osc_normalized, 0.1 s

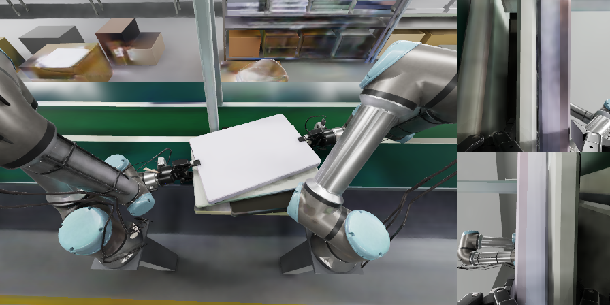R 401 -317 102, -28 96 0, -1 0 -100, 65. L 275 110 103, 28 -96 1, -1 0 100, 69. Camera -124 -23 744, 60 2 -80, 2 -100 -1

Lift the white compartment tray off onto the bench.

[0.037, -0.013, 0.001, 0.000, 0.000, 0.000, -0.59, 0.003, 0.021, -0.001, 0.001, -0.005, -0.012, -0.60]
